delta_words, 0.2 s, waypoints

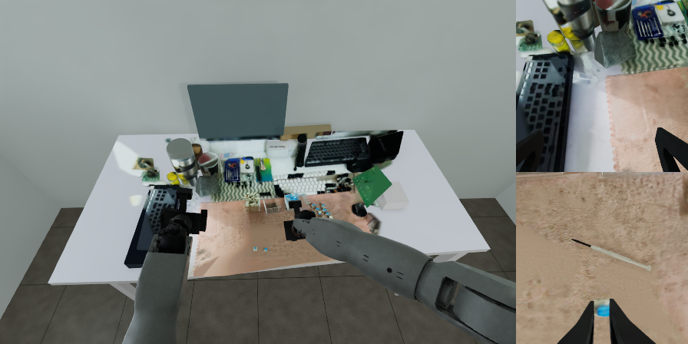R 140 882 444, -2 94 34, 99 -2 12, 12. L -231 725 435, -9 63 77, 99 15 0, 89. Base. Camera 943, 0 77 64, 100 0 0

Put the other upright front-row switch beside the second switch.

R left 35 up 1 near 18 cw 2 close 12 L right 0 B500500500
